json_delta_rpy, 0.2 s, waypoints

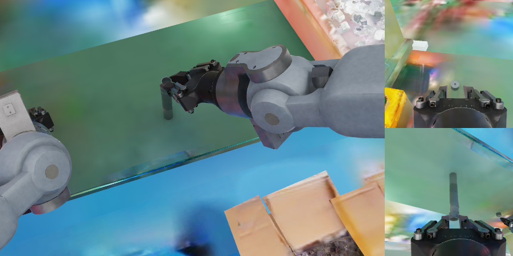R 609 -128 119, 64 36 -68, -49 87 0, 18. L 678 133 40, 72 11 -68, 15 -99 -1, 32. Camera 118 -4 911, 44 -15 -88, -32 -95 0

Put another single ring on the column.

{"right": {"position": {"x": -0.1, "y": 0.1, "z": 0.0}, "rotation": {"roll": 0.0, "pitch": 0.0, "yaw": 0.1}, "grip": 0.11}, "left": {"position": {"x": 0.0, "y": 0.0, "z": -0.1}, "grip": 0.32}}
